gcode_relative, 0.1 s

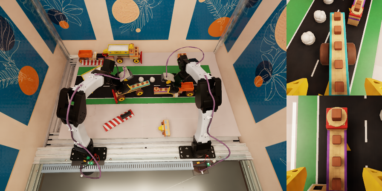R 398 -173 73, -4 50 -86, 100 1 -4, 66. L 396 87 117, 23 -67 -71, -95 -32 0, 65. Camera -166 -1 943, 50 -1 -87, -1 -100 0

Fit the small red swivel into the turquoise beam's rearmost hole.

T1 G91 G1 X0.0 Y-0.2 Z0.4 A0.0 B0.0 C0.0 S65.7
T2 G91 G1 X-0.2 Y-0.4 Z-0.2 A0.0 B0.0 C0.0 S65.4
